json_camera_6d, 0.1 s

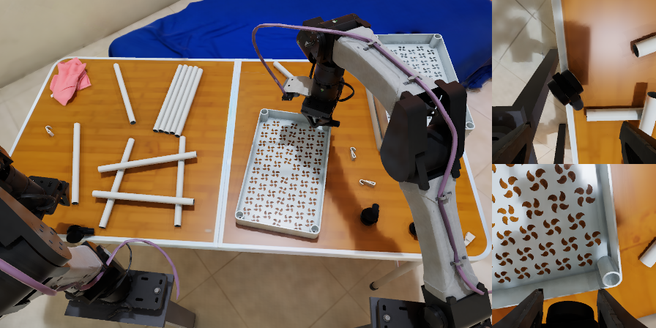R 174 -114 793, 4 48 88, 43 -80 42, 37. L -398 114 689, 5 50 86, 15 -86 49, 62. Camera 731, -5 -50 -87
{"right": {"position": [0.174, -0.114, 0.793], "rotation": [-0.900, -0.364, 0.241, 0.435, -0.798, 0.417], "gripper": 0.037}, "left": {"position": [-0.398, 0.114, 0.689], "rotation": [-0.988, -0.100, 0.120, 0.147, -0.860, 0.489], "gripper": 0.062}}

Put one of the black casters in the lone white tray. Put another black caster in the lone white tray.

{"right": {"position": [0.169, -0.119, 0.795], "rotation": [-0.889, -0.386, 0.248, 0.457, -0.792, 0.405], "gripper": 0.000}, "left": {"position": [-0.399, 0.114, 0.689], "rotation": [-0.988, -0.102, 0.120, 0.148, -0.860, 0.488], "gripper": 0.062}}
